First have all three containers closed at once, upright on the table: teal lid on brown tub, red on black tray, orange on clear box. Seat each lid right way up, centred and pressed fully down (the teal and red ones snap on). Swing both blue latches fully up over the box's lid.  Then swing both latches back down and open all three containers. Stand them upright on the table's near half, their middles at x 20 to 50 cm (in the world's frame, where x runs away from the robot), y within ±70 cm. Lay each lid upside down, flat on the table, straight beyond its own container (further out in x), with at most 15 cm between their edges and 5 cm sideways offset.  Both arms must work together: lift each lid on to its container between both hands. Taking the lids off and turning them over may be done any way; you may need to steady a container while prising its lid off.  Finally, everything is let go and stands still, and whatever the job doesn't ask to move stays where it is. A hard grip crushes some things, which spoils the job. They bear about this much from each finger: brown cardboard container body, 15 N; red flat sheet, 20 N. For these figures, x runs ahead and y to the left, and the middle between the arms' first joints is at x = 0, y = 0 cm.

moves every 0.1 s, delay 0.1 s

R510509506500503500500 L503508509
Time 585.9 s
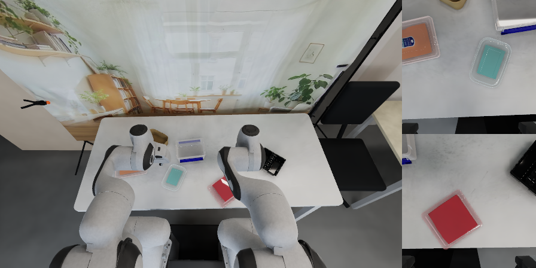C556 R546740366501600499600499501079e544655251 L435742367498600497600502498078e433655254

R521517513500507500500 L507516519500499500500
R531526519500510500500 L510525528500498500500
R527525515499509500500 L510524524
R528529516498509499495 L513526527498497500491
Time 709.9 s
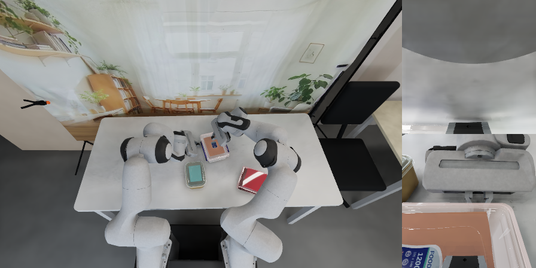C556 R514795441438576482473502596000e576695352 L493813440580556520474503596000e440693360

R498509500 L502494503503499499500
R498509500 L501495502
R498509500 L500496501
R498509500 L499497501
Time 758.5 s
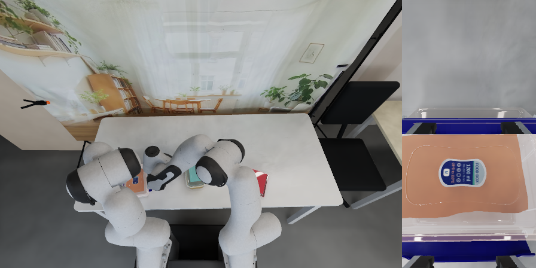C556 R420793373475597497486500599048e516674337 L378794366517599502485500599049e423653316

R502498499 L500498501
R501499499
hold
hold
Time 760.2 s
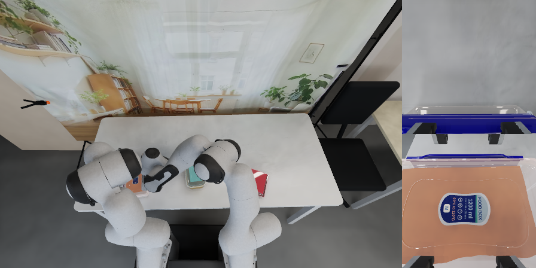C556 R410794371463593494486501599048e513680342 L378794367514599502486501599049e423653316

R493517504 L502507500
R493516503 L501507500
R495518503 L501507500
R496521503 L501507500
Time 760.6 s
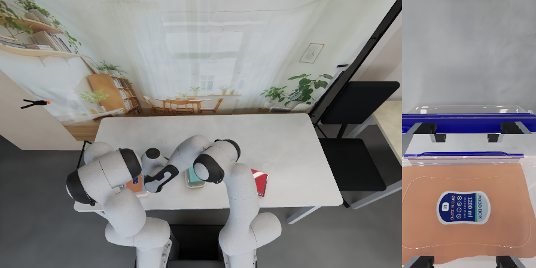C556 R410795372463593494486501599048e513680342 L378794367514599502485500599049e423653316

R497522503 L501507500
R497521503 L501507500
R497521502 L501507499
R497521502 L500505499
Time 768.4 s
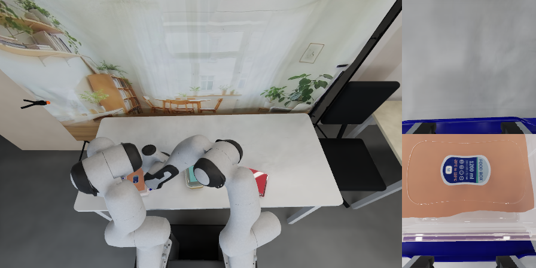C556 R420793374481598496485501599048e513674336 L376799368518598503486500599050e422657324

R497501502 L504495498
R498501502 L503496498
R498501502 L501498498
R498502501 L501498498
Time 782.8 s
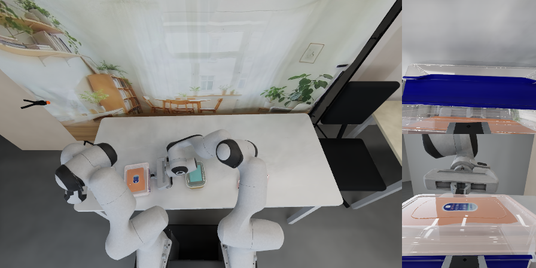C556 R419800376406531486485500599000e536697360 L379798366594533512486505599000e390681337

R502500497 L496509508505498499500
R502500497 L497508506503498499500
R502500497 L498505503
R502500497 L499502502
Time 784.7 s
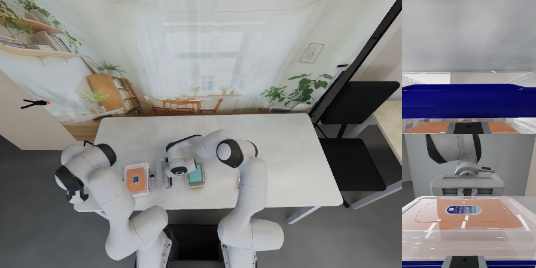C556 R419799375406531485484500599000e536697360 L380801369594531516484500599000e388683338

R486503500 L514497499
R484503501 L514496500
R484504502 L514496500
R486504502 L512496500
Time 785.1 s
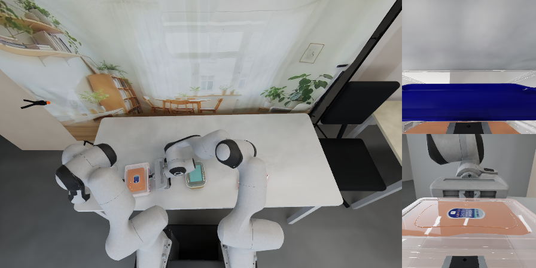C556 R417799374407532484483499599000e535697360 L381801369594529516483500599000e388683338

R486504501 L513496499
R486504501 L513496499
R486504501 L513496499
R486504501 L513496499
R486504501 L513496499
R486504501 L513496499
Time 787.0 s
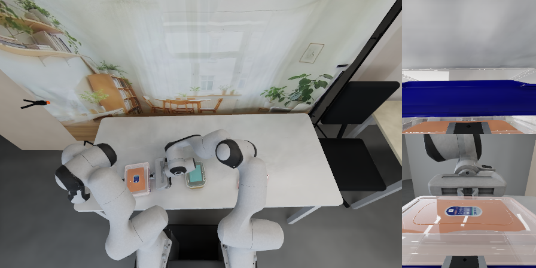C556 R418799375407532485484499599000e535697360 L381800370594531517483499598000e389682337

R491503499 L506494496
R488503498 L509495496
R486503498 L510495497
R485503500 L511495498
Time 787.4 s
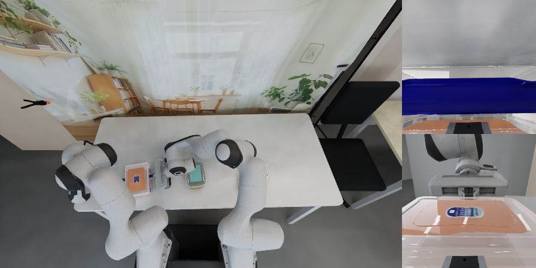C556 R417799375407533485484499599000e535697360 L382800370594531516483499599000e390682337

R485503500 L511496497
R485503500 L511496497
R485503499 L511497497
R485503499 L511497497
R485503499 L511497497
R485503499 L511497497
R485503499 L510497497
R485503499 L510497497
R484499499 L511493497
R484495499 L511489497
R483491499 L512486497
R483487499 L512483497
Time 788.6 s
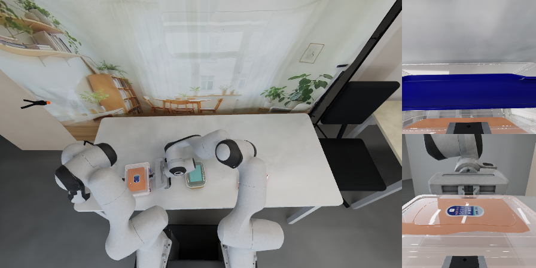C556 R417799375407533485484499599000e535697360 L382798370594531517483499598000e390681337

R483473501493502505500 L513473499494500494500
R484460503487503510500 L514464501490499487500
R486457515482505511500 L515464514485499484500
R487458526479505511500 L516468527482499484500
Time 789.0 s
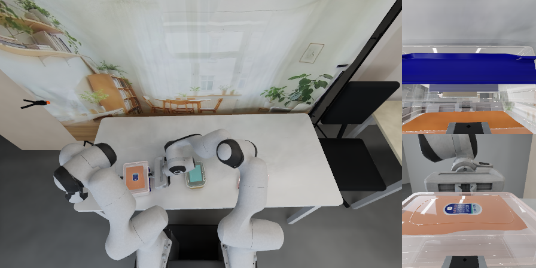C556 R417795377405529486487504599000e537696359 L381792371595527518481502598000e391678335

R488468535480504508500 L517480539482500487500
R489477541481504505500 L516489546482501490500
R488484541483503503500 L515496547482502493500
R487489541483503502500 L514501548482503493500
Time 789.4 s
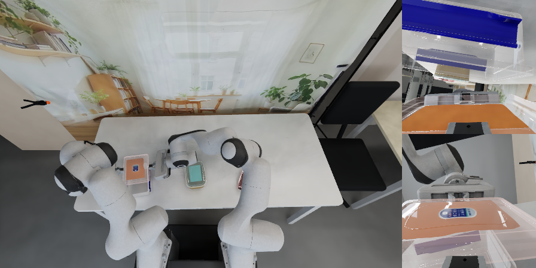C556 R418787388403521489493521598000e540695359 L383784382596520518478518596000e392679336

R486491541483502502500 L513503548481503494500
R484493541483502501500 L512504548482503494500
R482495541483502501500 L510504549482502495500
R481496542483502501500 L509503549482502495500
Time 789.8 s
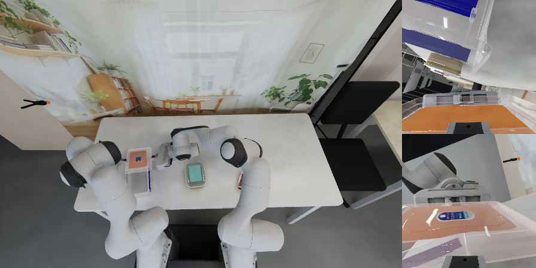C556 R420785402403521491499535594000e540696360 L385783396597519515479533592000e393683341

R481497541484502502500 L508503549482502495500
R481497541484502502500 L509503550482502495500
R481498542483502502500 L509503551482502495500
R481498542483502502500 L509503551482502495500
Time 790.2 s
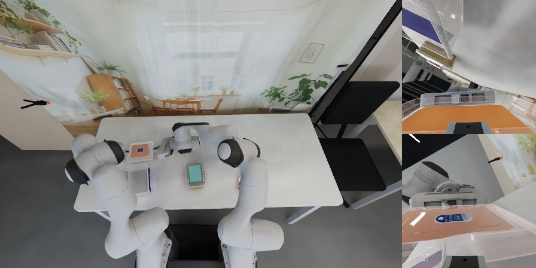C556 R421784416402520494504548588000e538699361 L386783410597518514479546586000e393688345

R480498542483501502500 L508503551482503496500
R480498542484501502500 L508503552482503496500
R480498542484501501500 L508503551482503496500
R479498528473503500500 L507504537470500495500
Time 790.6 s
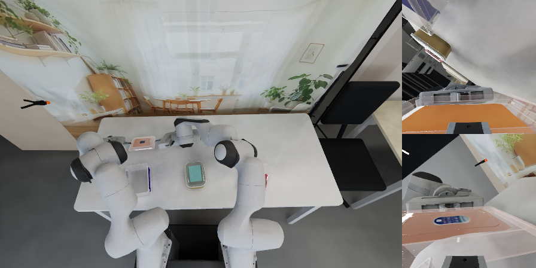C556 R423784429402519496508561579000e535704362 L387782424598518512480559578000e393696349

R478498514461504500500 L506505523459498494500
R478498502453505499500 L505505512451495493500
R477497496449505499500 L505504507447494493500
R478496495448506498500 L506503505445494494500
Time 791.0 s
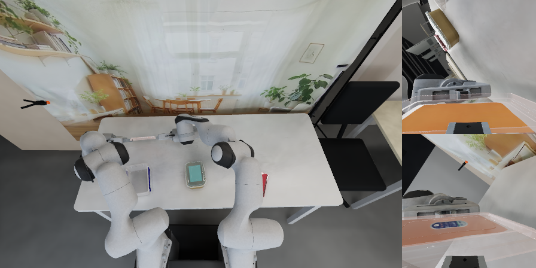C556 R423785436402519497515585550000e533707363 L387782431598516510481584550000e392701352

R479494495447506498500 L507503504445494494500
R480493496446507498500 L508503504444494494500
R480491496446507499500 L509503504444494494500
R480490496446507498500 L509504504444494494500
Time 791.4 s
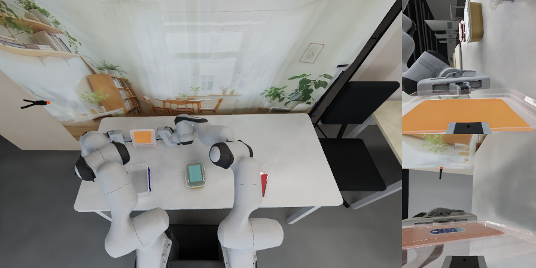C556 R422786436402520496520598498000e531708363 L387782431598516510484599498000e393702353

R480489496446507498500 L509504503444494495500
R480489495447507498500 L508504503444494495500
R480488495447507498500 L508503503444494494500
R481487494447507498500 L508503503444494494500
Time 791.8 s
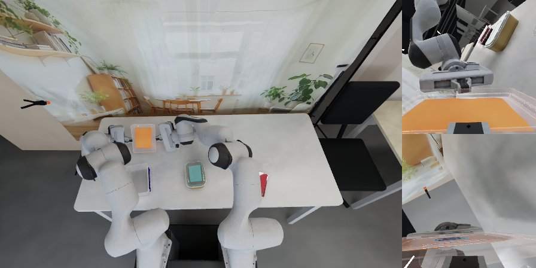C556 R422787436402519496518581445000e530708362 L387782431598516510492583445000e394703353

R481487494446507498500 L508504503444494494500
R482500494456505496500 L508518504453495498500
R482513494467504494500 L508531504463496501500
R482524495474503493500 L508543504470497504500
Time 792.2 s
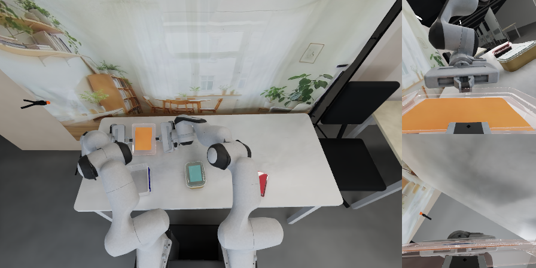C556 R422789436402521496513544411000e528708362 L387783431598517510501547412000e395704354

R481529496478502493500 L507548505474497506500
R480522498485502496500 L506538506480498505500
R479519499487501496500 L506533507483499505500
R479516500489501497500 L505529507485499505500
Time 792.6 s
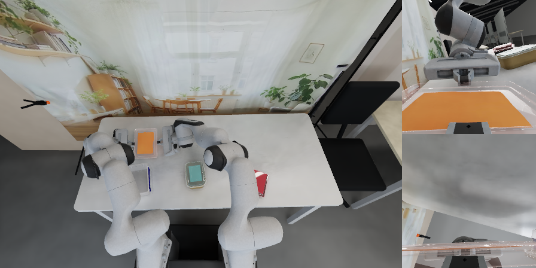C556 R423798435404526495511524404000e525711362 L388794430597521509503527404000e395708356

R479514500490501496500 L505527508486499506500
R479512500491500496500 L505525507487499505500
R479507499493499497500 L506520507489500504500
R479504499496499498500 L506517506492500504500
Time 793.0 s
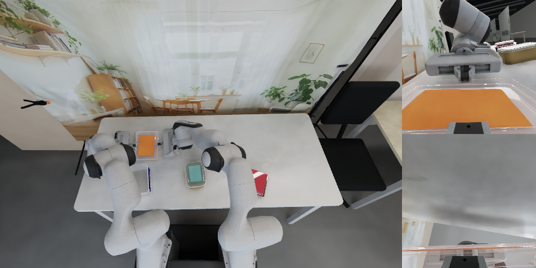C556 R423804435405530495509514401000e523715362 L388800430596525509505517402000e396711357

R479503499498498498500 L506516506494500505500
R480502499 L506515506495501505500
R480502499499498498500 L506515506495501505500
R480503499 L506516505495501505500
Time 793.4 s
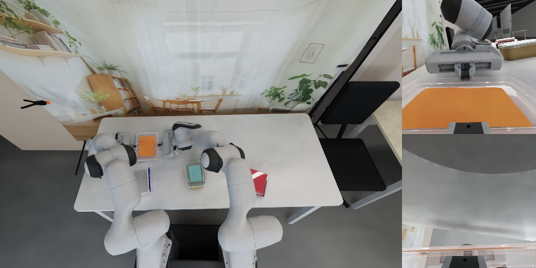C556 R422807435405531495509512401000e522717362 L387803431596527509505515401000e396713358

R480502499500498498500 L506516505495501504500
R480499499 L506513505496501504500e512510508
R479497499 L506510505496501503500e511509508
R480495498 L506508505496502503500
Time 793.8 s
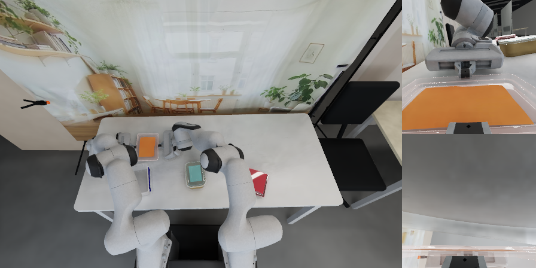C556 R422809435406533496509512401000e521718362 L387806431595530509505514401000e397713359

R480495498 L507506504497502502500
R480495498 L507505504497502501500
R480495498 L507505503497502501500
R480495498 L507505503497502501500
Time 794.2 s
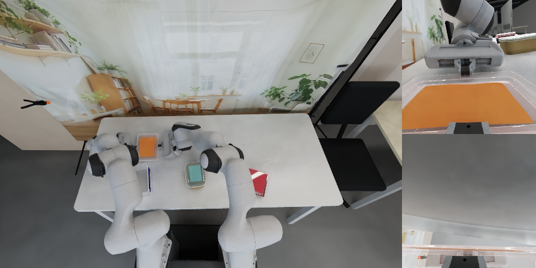C556 R422809435406533496509512401000e521718362 L387806431595531509505514401000e399714359

R480495498 L507505503497502501500
R483494498499498495500 L504511503496501507500
R485494498500498490500 L502517503496501514500
R492493499500497490500 L496515502496501514500
R500491500500498493500 L488510500496501511500
R509490502500498495500 L480506497497501508500
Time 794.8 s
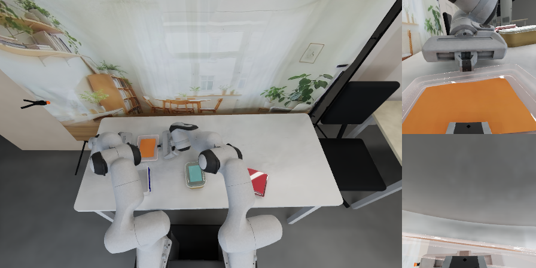C556 R421810435408538495510512401000e520717362 L388809432592537508503513401000e401714360

R516491502499499497500 L473505495497500506500
R518475499 L475485494498500503500
R518457497498498500500 L478465494498501499500
R522448489498498500506 L493457489497501499506
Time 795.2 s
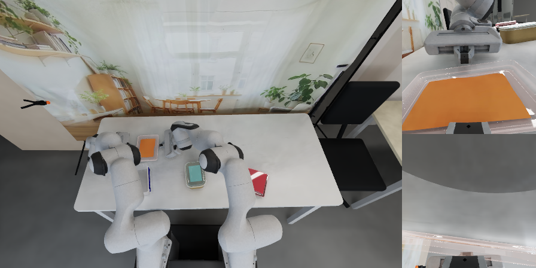C556 R425809436409540496510512401000e521714361 L384807432591539509504514401000e400713360

R527447482498498499506 L506454484496501500506
R533458473497498498507 L522464477494500503507e531450497
R538468467496498496507 L535474471493500505507e541445497
R534477467497498496507 L537483470494499506506
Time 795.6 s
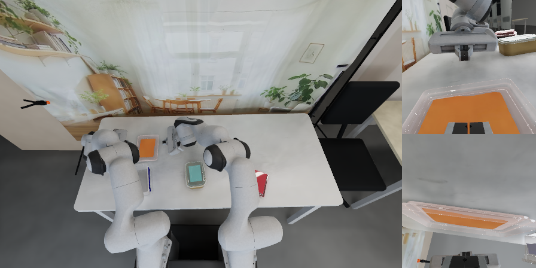C556 R433798434409542496510512401001e526702360 L385797430592538508504513401002e402705359

R535483466498498496507 L540489469495499507506
R536486466498499496507 L539494467496498508506
R538488467498499496506 L538496465497497508500
R540488467499499495506 L539496463497497509500
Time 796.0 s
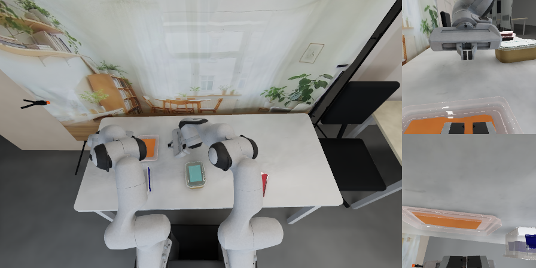C556 R443796426411546494512509401003e531691356 L397794424591541507503509400006e413694358

R541487468499500495506 L540495463497498509500
R541487469499500495506 L540493464497498509500
R541487469499500495506 L540493464498498509506
R541487470499500495506 L540493464498498509506
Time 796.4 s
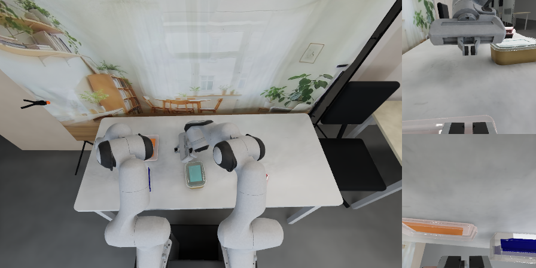C556 R455796417414551493512507401007e536683352 L410795416588546507504507400007e422684355

R540487470499500495500 L539493465498497509500e533461472
R540487470500500495505 L539493466498497509500e531463471
R541487470500500495505 L539493467499496508500
R540487471500501495500 L539494468499496508500
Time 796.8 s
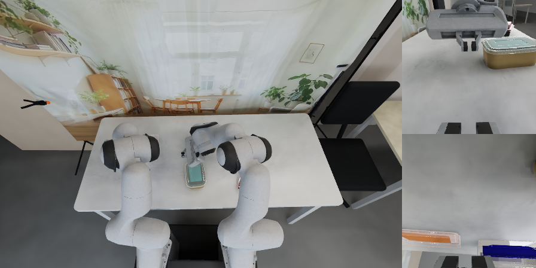C556 R467796409418556492513505401011e539676347 L422794408585553506504504400011e431676349

R541487471499501495506 L538494468499496508506
R541486472499501495506 L538494468498496508506
R540487472500501495500 L538493469498496507500
R540487472500500495505 L538492470498495507500
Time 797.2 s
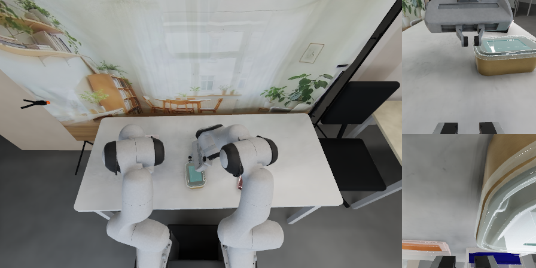C556 R477796402421560492512503401014e541670342 L433795402582557506505504400016e437669343

R540487472500500495505 L539492470497495507500
R540487472500500495505 L538493471497495507500
R540488472499500496506 L540493471497495507506
R539488473499499496506 L538494472497495506506
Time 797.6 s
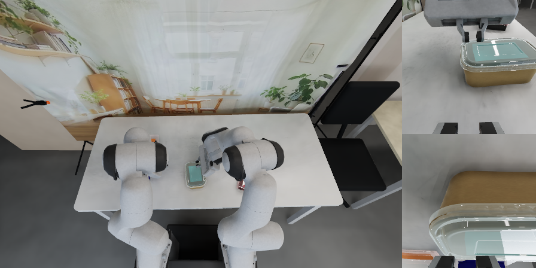C556 R490796393425566493511502401018e543664335 L447794393578563507506503400017e442662334

R535489476500499496500 L535495474497495506500
R526488482 L526495478497495505500
R521490485500500499500 L520497482497496505500
R517491487500500499500 L515498485497496504500
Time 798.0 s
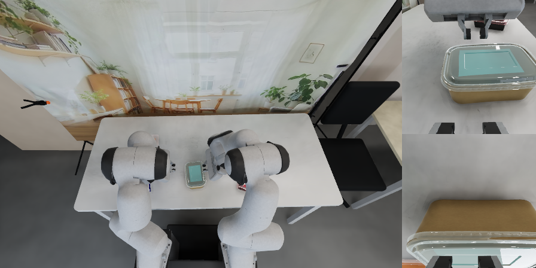C556 R500796386428569492511501401020e544660329 L457794387575566507508502400021e444658327

R515493489 L513499487498496504500
R514493492 L511500489498496504500
R512493494500500500500 L510500490498497503500
R511493495 L509499491498497503500
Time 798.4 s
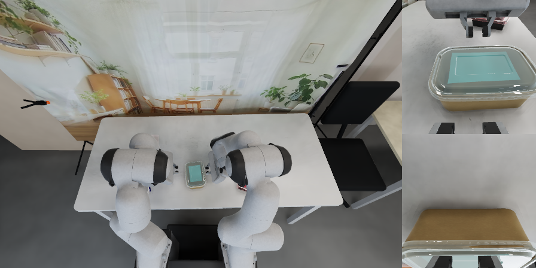C556 R504796383430571492511500401020e545659327 L462795383573568508509502400021e444657324

R509493496500500500500 L508499492498497503500
R509493496 L507499492498497503500
R509493497500499500500 L507499492498497503500
R507493498 L505499494498497503500
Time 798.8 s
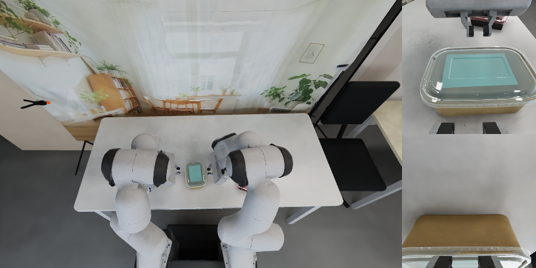C556 R507797381430571492511500401020e545659327 L464796382573568508510501400021e445657324

R505492500 L503498495498497503500
R503492501 L501498496498498503500
R502491502 L500497497499498502500
R502491502 L499497497499498502500
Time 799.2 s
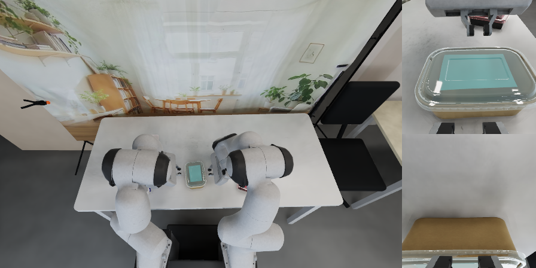C556 R508797380431572492511500401020e545659326 L465796381572569508510501400021e446657323

R502491502 L499497497499498502500
R502492502 L499497497499498502500
R502492501 L499497497499498502500
R501492501 L499498497499498502500
R500493500 L500498497498498502500
R499493500 L501498497
R499494500 L500498498
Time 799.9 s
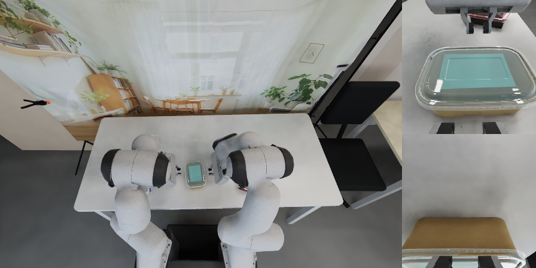C556 R508796380431572492511500401020e545658326 L465795381571570508511501401021e445656322

R499494500
R499494500
R499494500
R499494500
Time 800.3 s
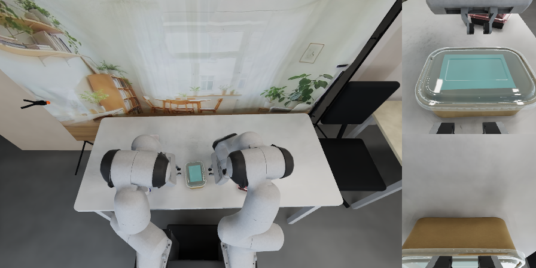C556 R508796380431572492511500401020e545658326 L465795381571570508511501401021e445656322

R500495501
R500496501
R499498500
hold
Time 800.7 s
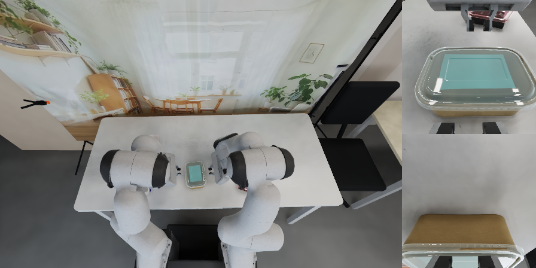C556 R508795381430571492512500401020e545658325 L465795381571570509512500401021e445656322

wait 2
R498515500 L501516500
R497530500 L502530501
R496542500 L503543502
R496542502 L503542504
R495539506 L504538506
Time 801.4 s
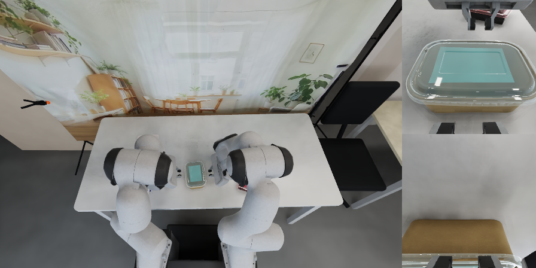C556 R508799379430571491512499401020e545660328 L466800379570571508513498401021e447658325

R494533508 L504533509502501498500
R491524509 L507524510503501497500
R489518508 L509517510503501497500
R485512507502502499500 L513511510503500497500
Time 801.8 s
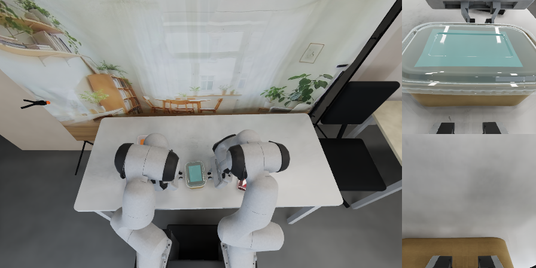C556 R507806378429570490513499401020e546664334 L467806379569572506512497401021e452662330

R483509507502502498500 L515507510503500497500
R486508506 L512506509503500498500
R487507506 L511506508503500498500
R488507505 L511506508503500499500
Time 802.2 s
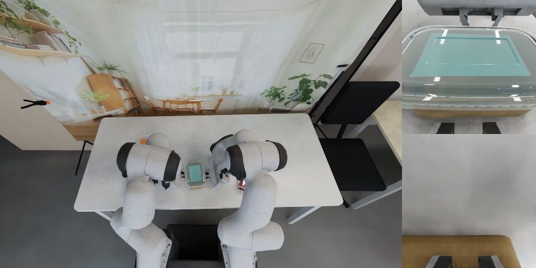C556 R504806378430571491512499401020e544664335 L470807380570571506511498401021e453663331

R490507506 L508507508
R490506505 L509506508
R489506505 L509506508
R489506505 L508506507e501506507
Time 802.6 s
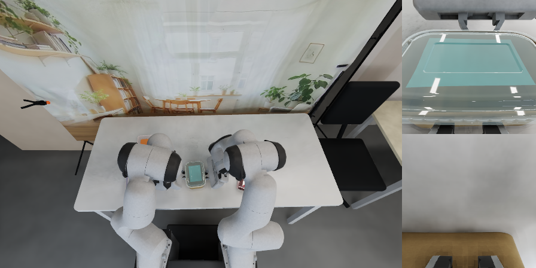C556 R502806378430571491512500401020e544664335 L472806380570571506511498401021e454663331

R486505504 L511506507e502505507
R483505504 L514505507
R483505503 L515504507502500498500
R483504503 L514503507502500497500
